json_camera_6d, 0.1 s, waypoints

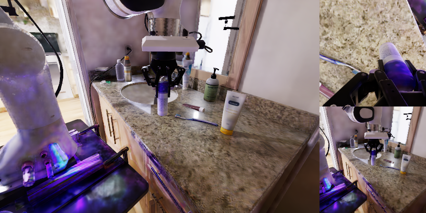R 10 -44 479, -1 89 45, -100 2 -6, 37. Camera 325, 2 -89 -45
{"arm": {"position": [0.010, -0.044, 0.479], "rotation": [0.065, 0.450, -0.891, -0.998, 0.019, -0.064], "gripper": 0.037}}

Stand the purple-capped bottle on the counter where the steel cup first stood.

{"arm": {"position": [0.032, -0.047, 0.487], "rotation": [0.062, 0.452, -0.890, -0.998, 0.011, -0.063], "gripper": 0.000}}
